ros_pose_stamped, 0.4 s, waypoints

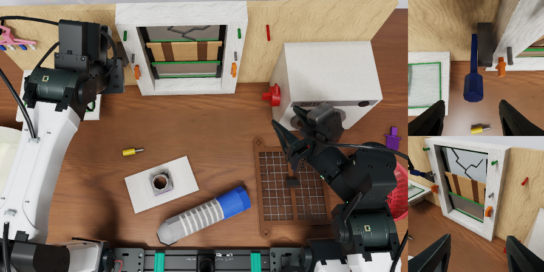R 263 -153 302, 82 54 -20, 55 -84 0, 48. L 387 215 263, 59 2 -81, 3 -100 -1, 48. Camera 13 8 914, 33 0 -94, 0 -100 0
right_pose: {position: {x: 0.2629, y: -0.1531, z: 0.3021}, orientation: {x: -0.742, y: -0.223, z: -0.606, w: 0.181}}
right_gripper: {position: 0.0476}
left_pose: {position: {x: 0.3870, y: 0.2145, z: 0.2626}, orientation: {x: -0.951, y: -0.012, z: -0.310, w: 0.007}}
left_gripper: {position: 0.0485}

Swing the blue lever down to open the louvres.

right_pose: {position: {x: 0.2631, y: -0.1535, z: 0.3023}, orientation: {x: -0.742, y: -0.223, z: -0.606, w: 0.181}}
right_gripper: {position: 0.0475}
left_pose: {position: {x: 0.4040, y: 0.2141, z: 0.2389}, orientation: {x: -0.950, y: -0.013, z: -0.313, w: 0.004}}
left_gripper: {position: 0.0493}
